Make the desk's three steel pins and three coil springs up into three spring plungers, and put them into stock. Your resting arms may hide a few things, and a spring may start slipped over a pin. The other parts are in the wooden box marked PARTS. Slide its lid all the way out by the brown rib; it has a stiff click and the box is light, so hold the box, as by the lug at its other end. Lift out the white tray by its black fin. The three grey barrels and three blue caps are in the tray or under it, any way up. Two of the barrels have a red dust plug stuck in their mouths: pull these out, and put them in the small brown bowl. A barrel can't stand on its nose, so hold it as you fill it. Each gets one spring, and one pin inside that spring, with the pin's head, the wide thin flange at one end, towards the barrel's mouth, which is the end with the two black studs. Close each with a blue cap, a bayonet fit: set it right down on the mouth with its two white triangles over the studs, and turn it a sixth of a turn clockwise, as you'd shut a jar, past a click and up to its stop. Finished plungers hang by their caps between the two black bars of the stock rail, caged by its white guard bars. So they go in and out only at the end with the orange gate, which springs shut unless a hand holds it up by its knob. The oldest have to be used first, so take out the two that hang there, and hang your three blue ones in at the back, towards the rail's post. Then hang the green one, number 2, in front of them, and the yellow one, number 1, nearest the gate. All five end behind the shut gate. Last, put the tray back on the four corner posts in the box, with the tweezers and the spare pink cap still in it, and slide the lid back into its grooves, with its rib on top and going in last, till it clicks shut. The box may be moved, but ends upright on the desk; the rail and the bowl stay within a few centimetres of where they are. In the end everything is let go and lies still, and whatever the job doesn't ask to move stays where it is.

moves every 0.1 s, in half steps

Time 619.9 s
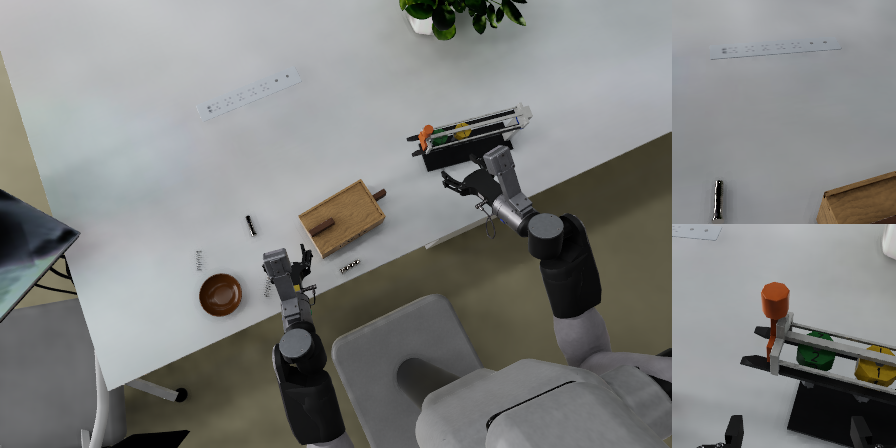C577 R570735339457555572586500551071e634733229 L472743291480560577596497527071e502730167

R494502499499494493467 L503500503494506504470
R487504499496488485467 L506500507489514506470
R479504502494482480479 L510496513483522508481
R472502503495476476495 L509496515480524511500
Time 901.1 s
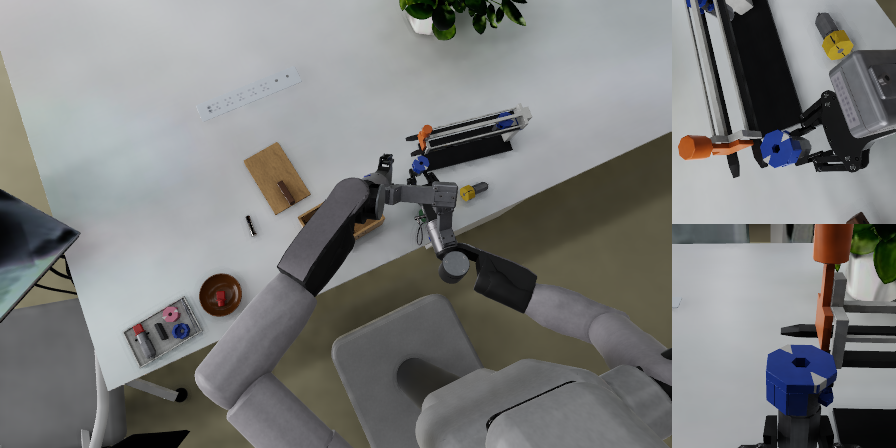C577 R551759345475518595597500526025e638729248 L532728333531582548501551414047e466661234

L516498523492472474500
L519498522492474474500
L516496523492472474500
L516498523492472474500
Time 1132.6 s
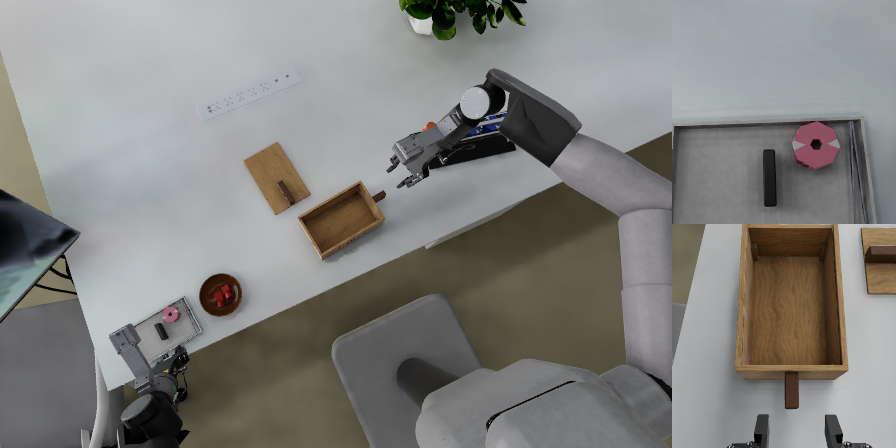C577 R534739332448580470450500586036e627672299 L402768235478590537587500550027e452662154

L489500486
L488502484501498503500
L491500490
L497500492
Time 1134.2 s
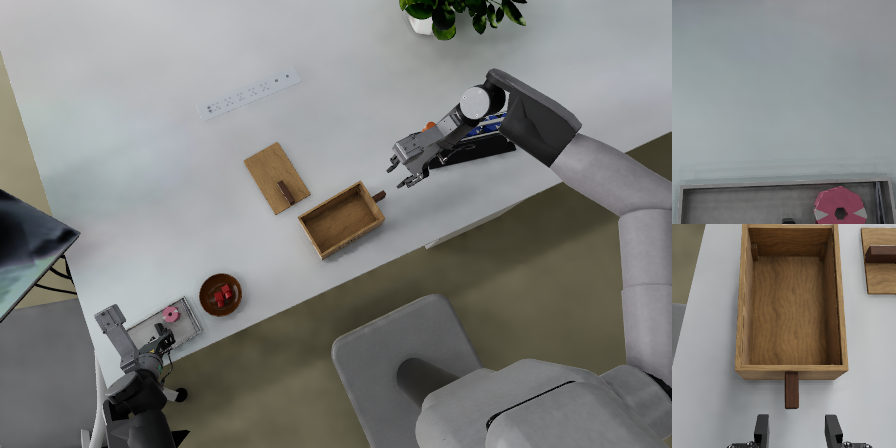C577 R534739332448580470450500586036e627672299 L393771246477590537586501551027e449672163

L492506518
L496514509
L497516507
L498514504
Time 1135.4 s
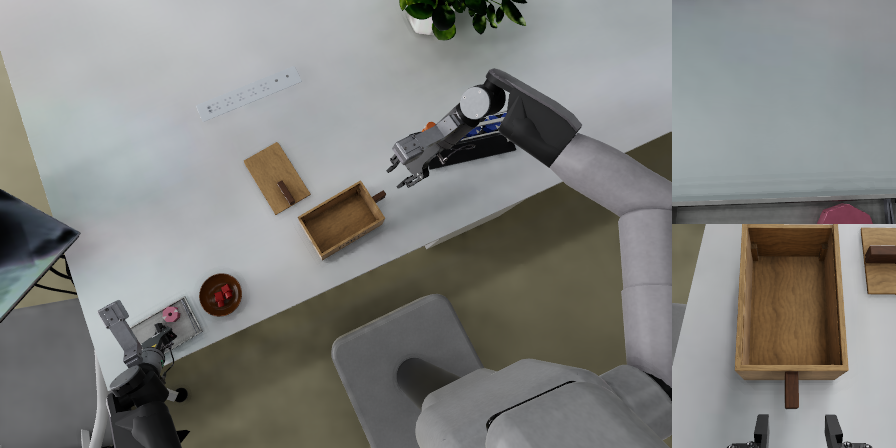C577 R534739332448580470450500586036e627672299 L391776248477590538587501550010e449676167

L500500500500500500491
L500502500500500500491
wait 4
L500486500
L500470500
L507448510
L515434520
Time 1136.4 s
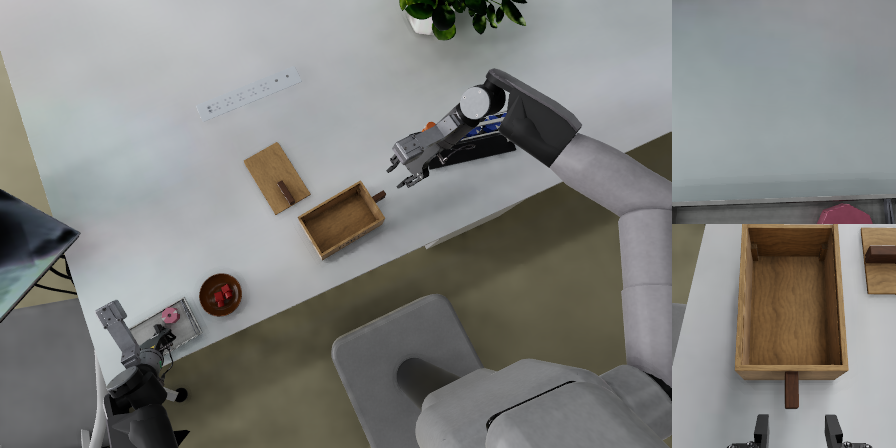C577 R534739332448580470450500586036e627672299 L393770248478590537586501550010e449673165

L537450534
L552470541
L554484537
L552484536
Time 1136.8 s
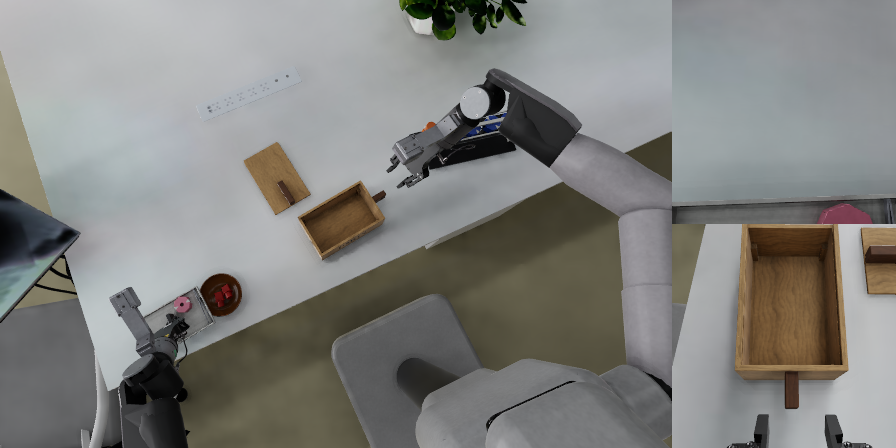C577 R534739332448580470450500586036e627672299 L403766254477590537586501551010e449671163

L555484540
L555484540
L556484542
L557484543
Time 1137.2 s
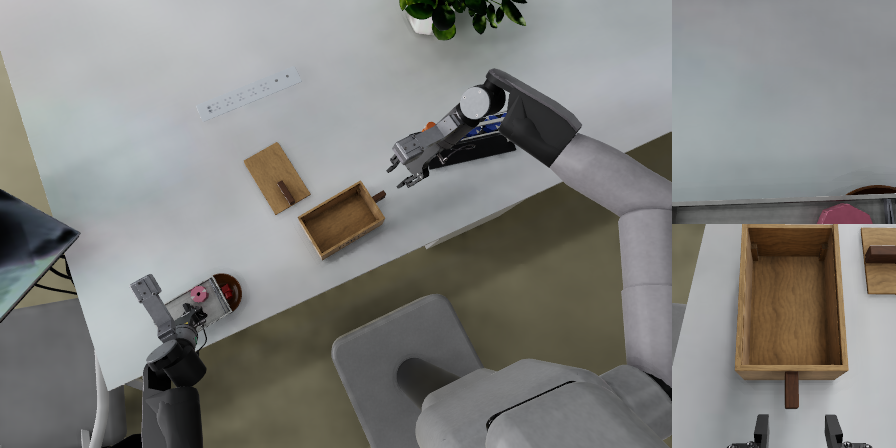C577 R534739332448580470450500586036e627672299 L414764260477590537586501551010e449672165

L554486542
L555486540
L557484543
L556484542
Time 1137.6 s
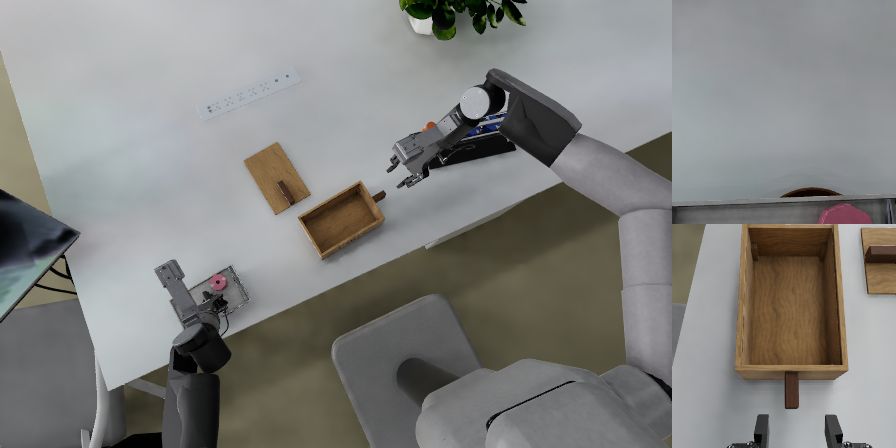C577 R534739332448580470450500586036e627672299 L425762267477590537586501551010e449675168

L554484542
L556482542e503532523
L556484542e503532523
L560490538
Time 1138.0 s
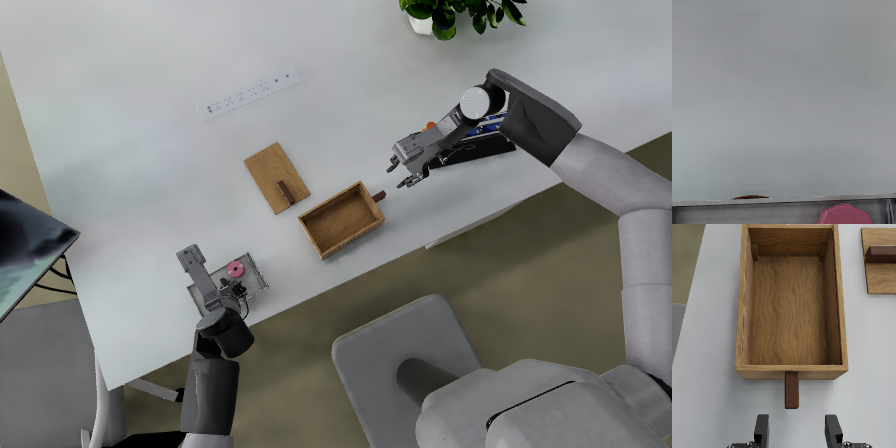C577 R534739332448580470450500586036e627672299 L436760274477590537586501551010e449680172

L560490538
L556484542
L554482542
L557482543
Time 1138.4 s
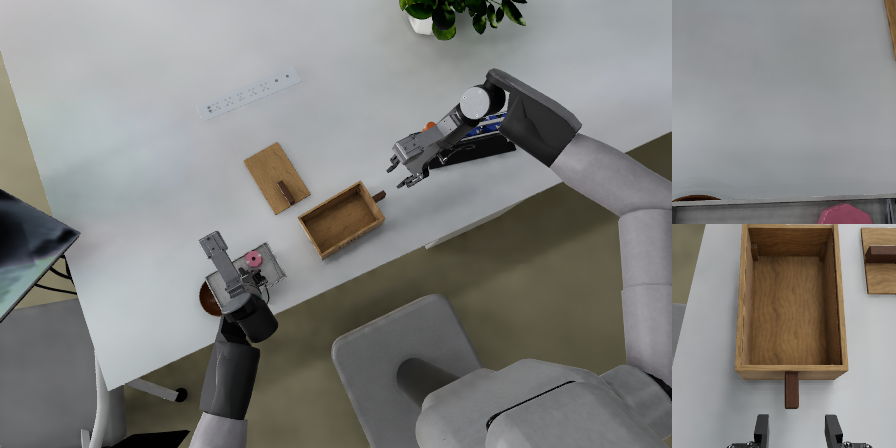C577 R534739332448580470450500586036e627672299 L447758281477590537586501551010e450685179

L556484541
L556486541
L558486541
L556486541
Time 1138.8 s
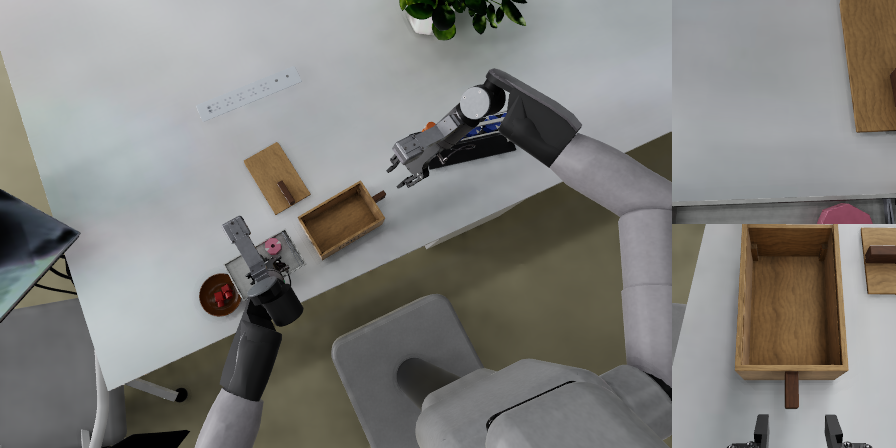C577 R534739332448580470450500586036e627672299 L458757288477590537586501551010e451690187

L556484541
L558484541
L555486538
L554486537
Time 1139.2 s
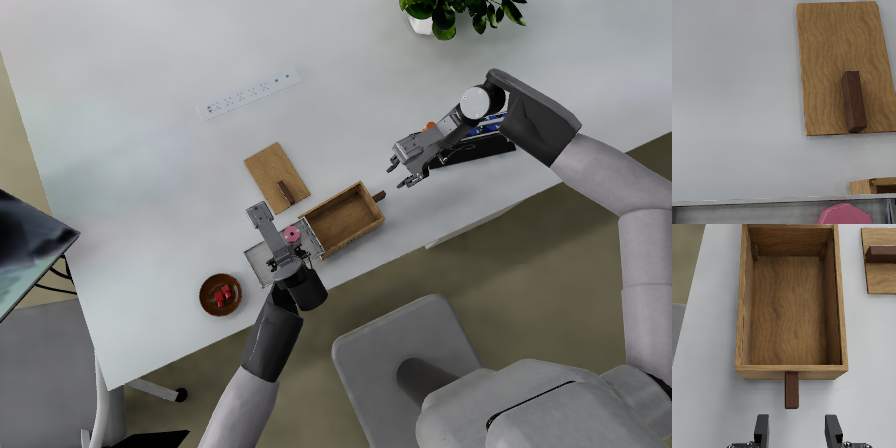C577 R534739332448580470450500586036e627672299 L470755295477590538586501550010e454693197

L556486541
L555486540e512492556
L555486540e511484558
L552482541
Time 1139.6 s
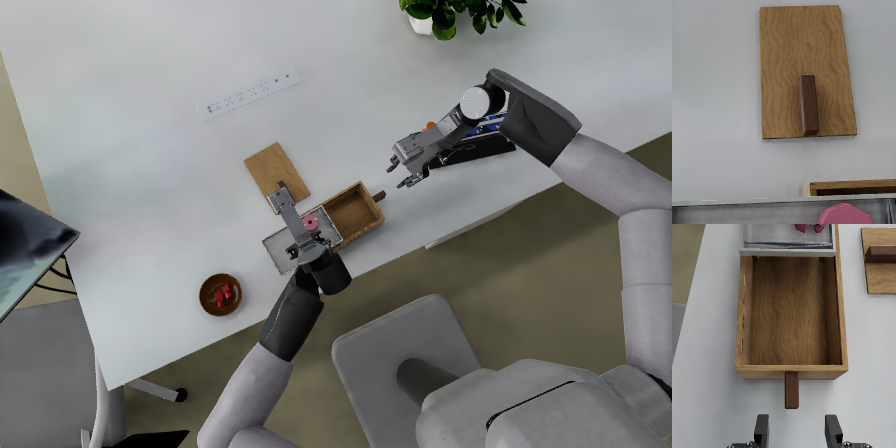C577 R534739332448580470450500586036e627672299 L481753302477590538586501551010e458693207

L553484539
L554486537
L556486541e514460566
L550482540e516458562
